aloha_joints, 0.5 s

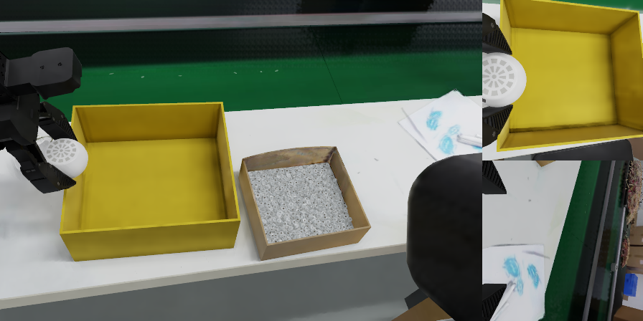R joints 27 -21 -49 -134 -10 51 61, 379 -437 132, 76 33 -57, 40 -92 0, 108. L joints -32 71 -25 -113 -1 29 -86, 430 317 150, 12 -28 -95, -99 3 -14, 65. Camera 34 185 712, 54 -20 -82, -18 -98 12
[-0.563, 1.240, -0.434, -1.978, -0.024, 0.513, -1.505, 0.61, 0.469, -0.359, -0.848, -2.345, -0.177, 0.893, 1.063, 1.00]

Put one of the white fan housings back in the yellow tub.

[-0.642, 1.054, -0.592, -2.058, -0.206, 0.829, -1.478, 0.47, 0.469, -0.359, -0.848, -2.345, -0.177, 0.893, 1.063, 1.00]
